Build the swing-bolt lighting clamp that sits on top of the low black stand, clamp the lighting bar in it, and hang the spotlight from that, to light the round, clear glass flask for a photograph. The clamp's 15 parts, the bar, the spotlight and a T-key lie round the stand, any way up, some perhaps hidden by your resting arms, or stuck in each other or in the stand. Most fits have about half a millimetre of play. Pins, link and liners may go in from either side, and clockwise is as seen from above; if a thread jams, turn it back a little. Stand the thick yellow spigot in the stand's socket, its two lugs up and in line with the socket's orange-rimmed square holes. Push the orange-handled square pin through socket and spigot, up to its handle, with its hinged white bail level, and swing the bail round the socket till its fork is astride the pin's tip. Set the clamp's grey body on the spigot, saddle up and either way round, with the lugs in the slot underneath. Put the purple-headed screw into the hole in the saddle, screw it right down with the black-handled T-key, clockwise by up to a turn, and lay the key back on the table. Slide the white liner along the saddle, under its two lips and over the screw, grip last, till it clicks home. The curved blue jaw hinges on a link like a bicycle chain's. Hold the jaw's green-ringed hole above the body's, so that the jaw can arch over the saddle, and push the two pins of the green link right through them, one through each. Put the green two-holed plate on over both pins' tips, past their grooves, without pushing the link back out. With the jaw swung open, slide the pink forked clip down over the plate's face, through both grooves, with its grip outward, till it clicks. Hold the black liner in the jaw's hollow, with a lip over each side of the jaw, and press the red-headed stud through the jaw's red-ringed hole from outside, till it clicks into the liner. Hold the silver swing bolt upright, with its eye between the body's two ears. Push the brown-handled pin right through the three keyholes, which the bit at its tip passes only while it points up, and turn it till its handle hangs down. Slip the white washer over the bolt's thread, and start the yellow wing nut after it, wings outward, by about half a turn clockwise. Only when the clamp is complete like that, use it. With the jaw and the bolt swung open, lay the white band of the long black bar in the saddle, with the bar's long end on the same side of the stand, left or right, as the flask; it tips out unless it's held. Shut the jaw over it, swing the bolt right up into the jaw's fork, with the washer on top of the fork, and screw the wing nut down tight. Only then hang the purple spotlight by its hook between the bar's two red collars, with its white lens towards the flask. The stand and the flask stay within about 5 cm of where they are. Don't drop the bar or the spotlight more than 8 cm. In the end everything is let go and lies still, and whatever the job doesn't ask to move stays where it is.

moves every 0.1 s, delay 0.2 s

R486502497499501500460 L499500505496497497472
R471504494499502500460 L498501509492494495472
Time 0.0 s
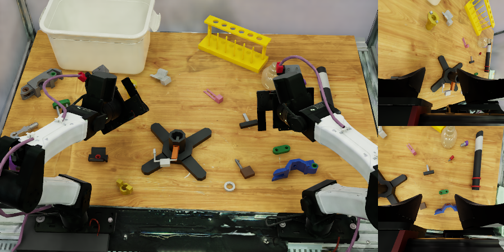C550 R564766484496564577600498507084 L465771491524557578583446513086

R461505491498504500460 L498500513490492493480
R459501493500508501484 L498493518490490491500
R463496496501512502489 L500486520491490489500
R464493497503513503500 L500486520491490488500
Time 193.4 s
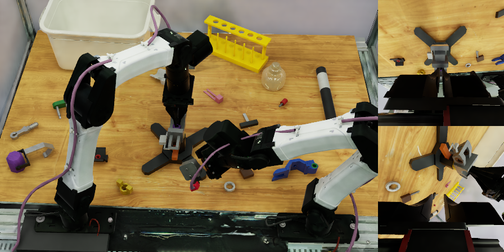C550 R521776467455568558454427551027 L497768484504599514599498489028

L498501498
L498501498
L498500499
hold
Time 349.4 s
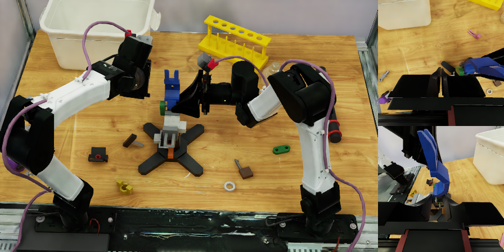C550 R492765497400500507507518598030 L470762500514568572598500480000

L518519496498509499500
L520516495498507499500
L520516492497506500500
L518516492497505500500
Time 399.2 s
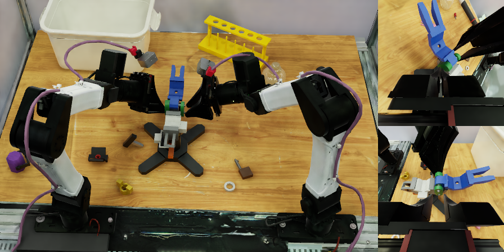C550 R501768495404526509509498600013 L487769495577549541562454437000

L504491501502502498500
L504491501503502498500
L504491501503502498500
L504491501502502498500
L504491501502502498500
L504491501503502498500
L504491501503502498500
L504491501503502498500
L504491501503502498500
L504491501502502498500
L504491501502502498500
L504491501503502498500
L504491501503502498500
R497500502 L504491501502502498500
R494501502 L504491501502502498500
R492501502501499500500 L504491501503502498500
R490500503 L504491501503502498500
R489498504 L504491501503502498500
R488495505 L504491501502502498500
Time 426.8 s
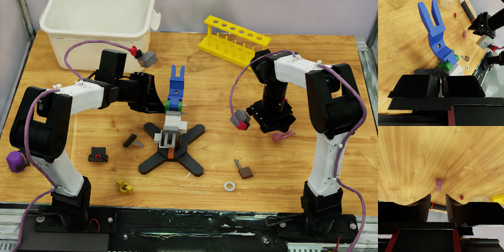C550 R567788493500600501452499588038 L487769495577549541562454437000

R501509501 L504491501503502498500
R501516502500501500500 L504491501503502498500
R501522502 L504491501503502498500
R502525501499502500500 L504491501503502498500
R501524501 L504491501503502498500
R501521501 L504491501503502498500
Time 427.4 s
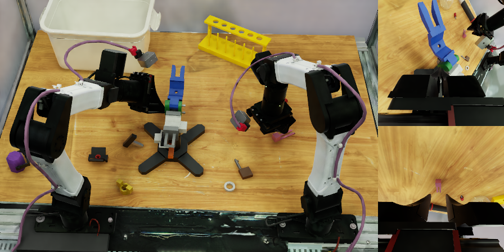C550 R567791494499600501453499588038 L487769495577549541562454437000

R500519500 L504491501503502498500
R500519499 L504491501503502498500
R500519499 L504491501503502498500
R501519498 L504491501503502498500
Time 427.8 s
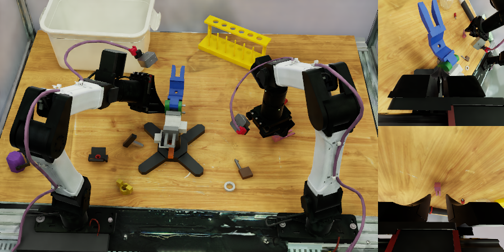C550 R567794494499600502453498588038 L487769495577549541562454437000

R501516498 L504491501503502498500
R501513498 L504491501503502498500
R501510498 L504491501503502498500
R501510497 L504491501503502498500
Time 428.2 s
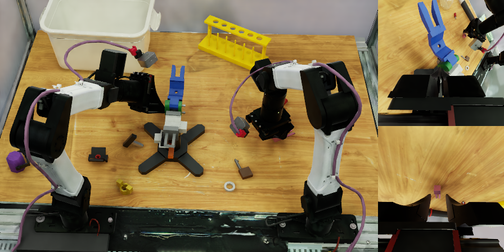C550 R567797494499600502453498588038 L487769495577549541562454437000

R501509497 L504491501503502498500
R501509496 L504491501503502498500
R501508496 L504491501503502498500
R501505497 L504491501503502498500
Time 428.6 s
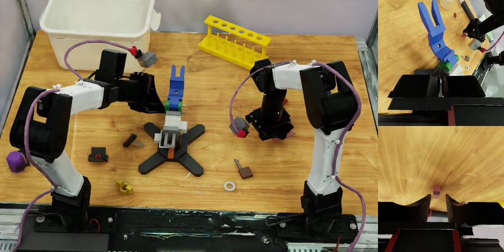C550 R567798494499600502453498588038 L487769495577549541562454437000

R500502499 L504491501503502498500
L504491501503502498500
L504491501503502498500
R500500500500501500461 L504491501503502498500
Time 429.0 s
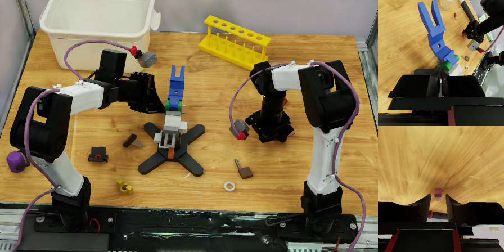C550 R567799494499600500453499588038 L487769495577549541562454437000

R500500500500501500461 L504491501503502498500
R500500500500501500475 L504491501503502498500
R500500500500501500483 L504491501503502498500
R500500500500501500483 L504491501503502498500
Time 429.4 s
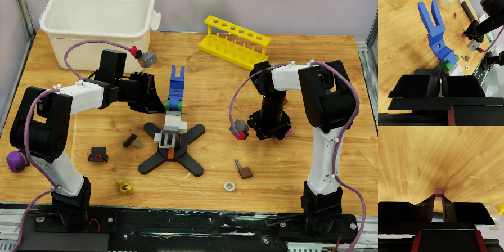C550 R567799494499600500454499589017 L487769495577549541562454437000

R500500500500500500483 L504491501503502498500
L504491501503502498500
L504491501503502498500
L504491501503502498500
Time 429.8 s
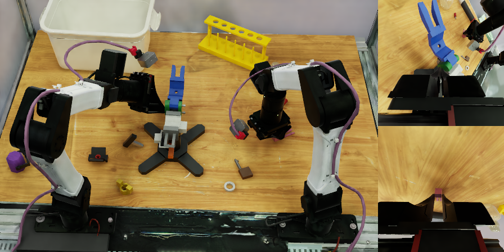C550 R567799494499600500454499589017 L487769495577549541562454437000

L504491501503502498500
L504491501503502498500
L504491501503502498500
L504491501503502498500
L504491501503502498500
R498478500500500501490 L504491501503502498500
R496457499499501503490 L504491501503502498500
R486451500499503510490 L504491501503502498500
R477450501499504517490 L504491501503502498500
R472459496497506523490 L504491501503502498500
R470466493494507525490 L504491501503502498500
R467467493494507526490 L504491501503502498500
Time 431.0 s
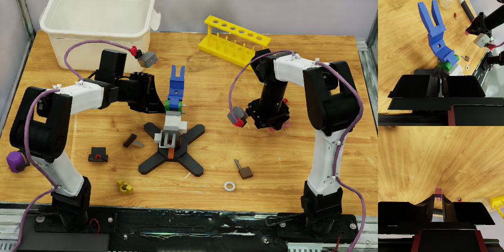C550 R562788495488599499456495590017 L487769495577549541562454437000

R464465495495507528490 L504491501503502498500
R462463496496507529490 L504491501503502498500
R462462497497507529490 L504491501503502498500
R462460498497507529490 L504491501503502498500
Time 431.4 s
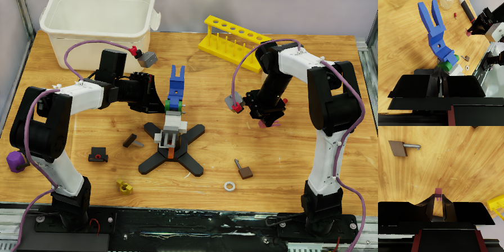C550 R554784494466594494464493593017 L487769495577549541562454437000

R461458499498507530490 L504491501503502498500
R461457499498508530490 L504491501503502498500
R461457500498508531490 L504491501503502498500
R460456501498508531490 L504491501503502498500
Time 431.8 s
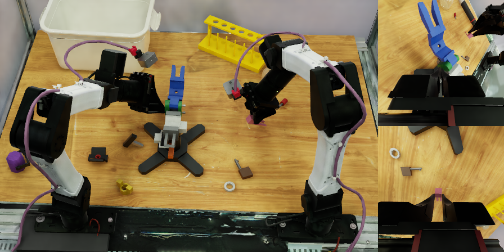C550 R545778493445583492473492596017 L487769495577549541562454437000

R459457502499507532490 L504491501503502498500
R460459501498507532490 L504491501503502498500
R461459500498507532490 L504491501503502498500
R460457501499506532490 L504491501503502498500
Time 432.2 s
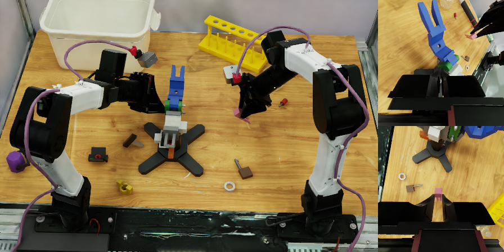C550 R535770493425566494484491598017 L487769495577549541562454437000

R460455502500506532490 L504491501503502498500
R459453503500505532490 L504491501503502498500
R459452503501505533490 L504491501503502498500
R459450504501504532490 L504491501503502498500
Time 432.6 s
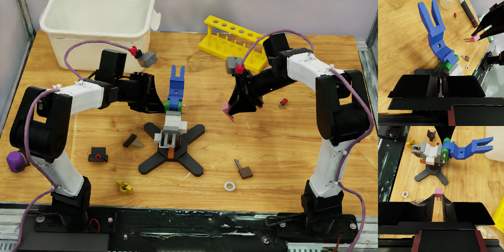C550 R526764492410543500498495600017 L487769495577549541562454437000

R462449504503504531490 L504491501503502498500
R464446506504503529490 L504491501503502498500
R467446506506503528490 L504491501503502498500
R470448505507503525490 L504491501503502498500
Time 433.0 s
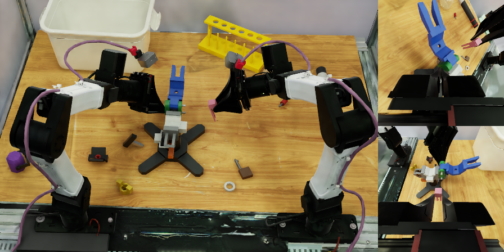C550 R517761492403524505505502600017 L487769495577549541562454437000

R474455504507502522490 L504491501503502498500
R480464504506502517490 L504491501503502498500
R484473505505503512490 L504491501503502498500
R487478505506503508490 L504491501503502498500
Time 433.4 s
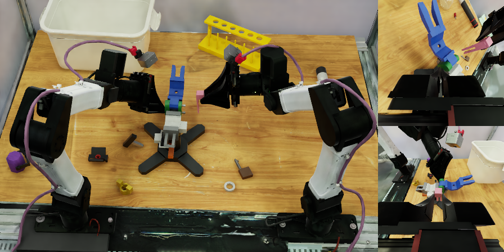C550 R510752493400504506506503600017 L487769495577549541562454437000

R487484505506503506490 L504491501503502498500
R488489505505503504490 L504491501503502498500
R488491506505503503490 L504491501503502498500
R490490506505503503490 L504491501503502498500
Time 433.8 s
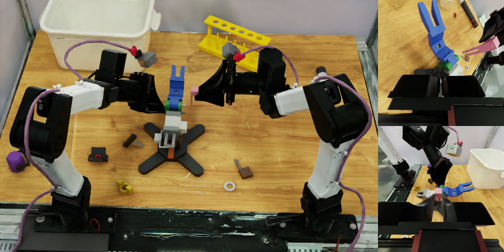C550 R507751492400501506506503600017 L487769495577549541562454437000

R492488506506503503490 L504491501503502498500
R494486506506503504490 L504491501503502498500
R496485506506503504490 L504491501503502498500
R496485506506502504490 L504491501503502498500
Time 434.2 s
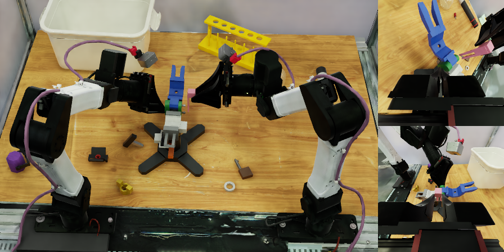C550 R505751492400501507507503600017 L487769495577549541562454437000

R496486505506502503490 L504491501503502498500
R496488505505502503490 L504491501503502498500
R497490504504502502490 L504491501503502498500
R498491503503501501490 L504491501503502498500
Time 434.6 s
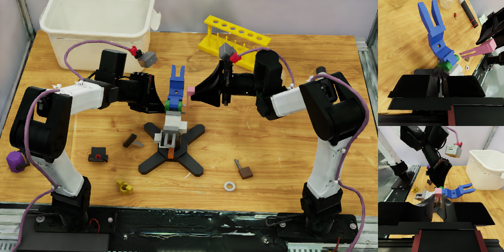C550 R505750493400500508508501600017 L487769495577549541562454437000

R499494503 L504491501503502498500
R500496501 L504491501503502498500
L504491501503502498500
R501501498 L504491501503502498500
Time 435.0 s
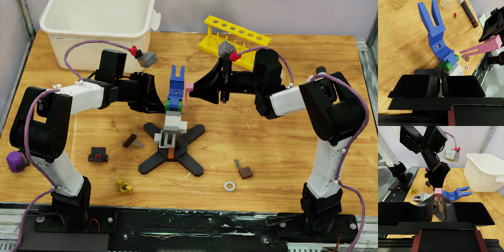C550 R504748494400498509509498600017 L487769495577549541562454437000

L504491501503502498500
R501501498 L504491501503502498500
L504491501503502498500
L504491501503502498500
L504491501503502498500
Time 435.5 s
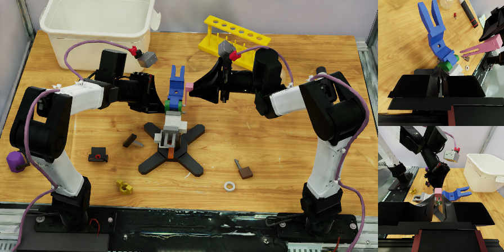C550 R504748494400498509509499600017 L487769495577549541562454437000

L504491501503502498500
R500498499 L504491501503502498500
L504491501503502498500
L504491501503502498500
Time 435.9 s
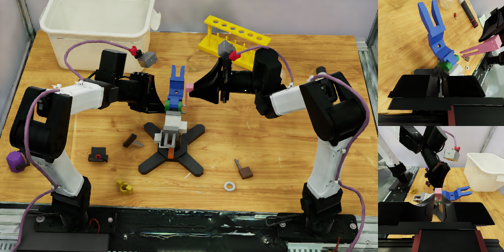C550 R504748494400499509509499600017 L487769495577549541562454437000

L504491501503502498500
L504491501503502498500
R498502500500500502490 L504491501503502498500
R497503500 L504491501503502498500
R496504500501500502490 L504491501503502498500
R495507500 L504491501503502498500
R495509501 L504491501503502498500
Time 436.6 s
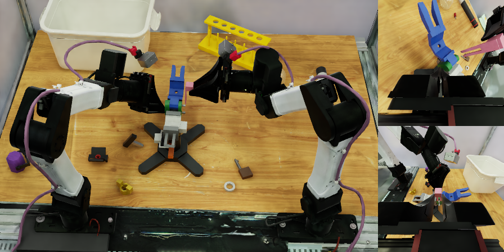C550 R504746494400497508509496600017 L487769495577549541562454437000

R495511502497501500490 L504491501503502498500
R496511503497501500490 L504491501503502498500
R496510503497501500490 L504491501503502498500
R496510504497501500490 L504491501503502498500
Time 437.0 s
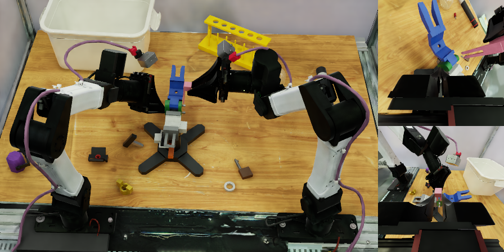C550 R503746493400496507508494600017 L487769495577549541562454437000

R496510504497501500490 L504491501503502498500
R497509504497501500490 L504491501503502498500
R497508504497502500490 L504491501503502498500
R498508504497502500490 L504491501503502498500
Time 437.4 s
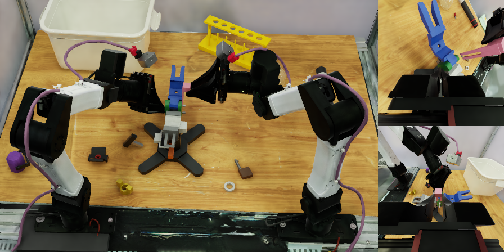C550 R502747493400496507507495600017 L487769495577549541562454437000

R498508504497502500490 L504491501503502498500
R499509503497501500490 L504491501503502498500
R499508502 L504491501503502498500
R500506501 L504491501503502498500
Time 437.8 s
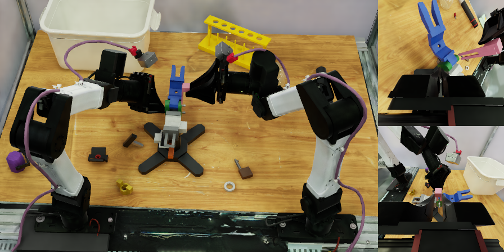C550 R502749494400497509509496600017 L487769495577549541562454437000

R501507501 L504491501503502498500
R501509501 L504491501503502498500
R502510501 L504491501503502498500
R501512500 L504491501503502498500
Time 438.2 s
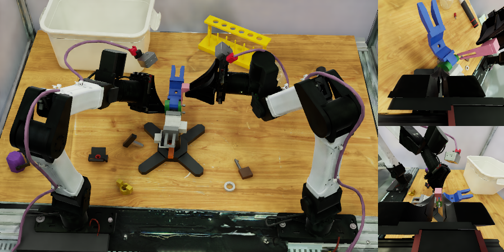C550 R502748494400496508509497600017 L487769495577549540562454437000

R501513500 L504491502503502498500
R501513501 L504491501503502498500
R502513501 L504491501503502498500
R502513501498501498490 L504491502503502498500
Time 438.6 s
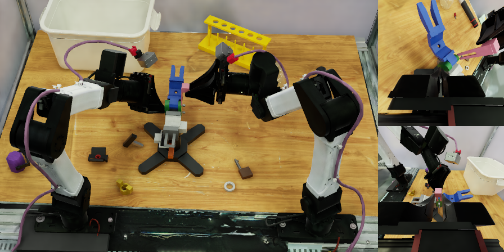C550 R502748494400494508508496600017 L487769495577549540562454437000

R502513501498501498490 L504491501503502498500
R502513501497502498490 L504491501503502498500
R502513501497502498490 L504491501503502498500
R502513501497502498490 L504491502503502498500
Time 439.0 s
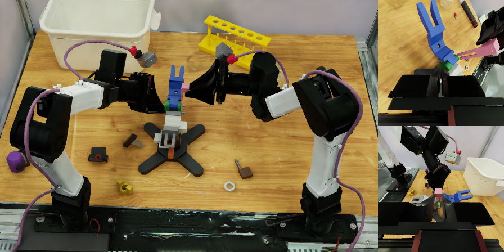C550 R502748494400494507508495600017 L487769495577549540562454437000

R501513501497501498490 L504491501503502498500
R501513501497501498490 L504491502503502498500
R501512502496501498490 L504491502503502498500
R501512502496501497490 L504491501503502498500
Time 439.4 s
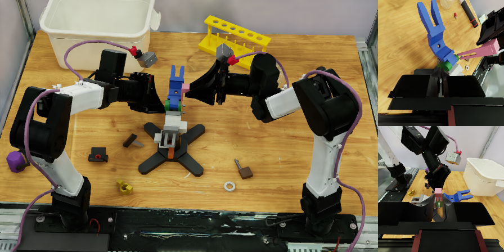C550 R502749494400493507508494600017 L487769495577549541562454437000

R501512501496501497490 L504491501503502498500
R501512501495501497490 L504491501503502498500
R500507501495501498490 L504491501503502498500
R499502501495501498490 L504491501503502498500
R501499501495502498490 L504491501503502498500
R502496502495502499490 L504491501503502498500
R504497502495502499490 L504491502503502498500
R505498501495501499490 L504491501503502498500
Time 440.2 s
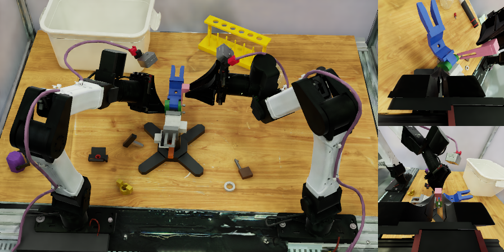C550 R502749494401494508508494599017 L487769495577549541562454437000

R504500500496501499490 L504491501503502498500
R503503499497500499490 L504491501503502498500
R502501499 L504491501503502498500
R502498499 L504491502503502498500
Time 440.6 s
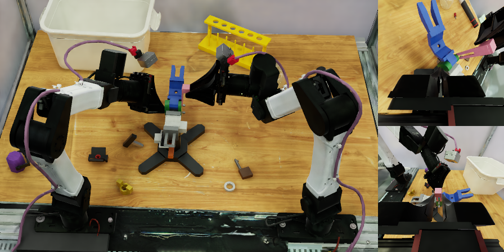C550 R502750494401495509509497600017 L487769495577549540562454437000

R502497499 L504491502503501498500
R502496499 L504491501503502498500
R502496499 L504491502503501498500
R502496499 L504491502503501498500
R502496499 L504491502503501498500
R502496499 L504491502503502498500
R502496499 L504491502503502498500
R501496498 L504491502503502498500
